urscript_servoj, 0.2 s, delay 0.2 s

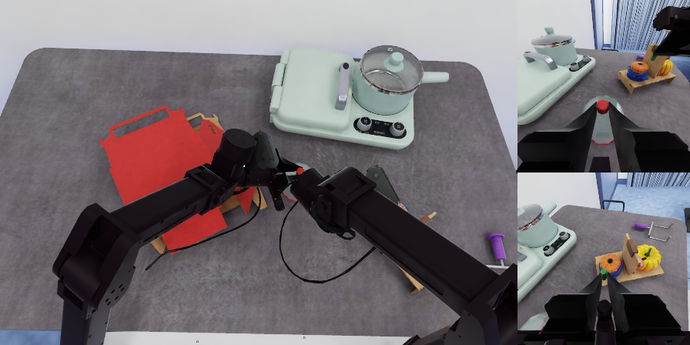R joints 34 93 72 -75 51 108, 297 -266 155, 36 -68 -65, -92 -38 -12, 9. L joints -36 121 83 10 36 18, 396 -117 117, 22 -89 -40, -97 -24 0, 19. Camera 0 2 850, 48 -4 -88, -2 -100 3
servoj([0.5997, 1.6204, 1.2565, -1.3147, 0.8878, 1.8924]) # right
rq_move(228) # right
servoj([-0.6300, 2.1056, 1.4461, 0.1668, 0.6256, 0.3132]) # left
rq_move(199) # left

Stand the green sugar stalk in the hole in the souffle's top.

servoj([0.6028, 1.5545, 1.1065, -1.2139, 1.0247, 1.7119]) # right
rq_move(255) # right
rq_move(255) # left
